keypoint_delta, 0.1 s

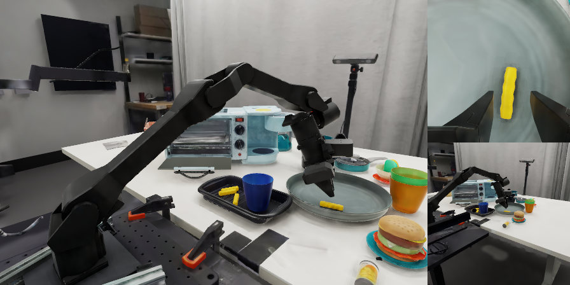R 280 277 552, 38 91 -18, -42 0 -91, 29. Camera 332, -1 26 97, 100 3 0

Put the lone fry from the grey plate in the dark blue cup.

R504512498497500497502500505
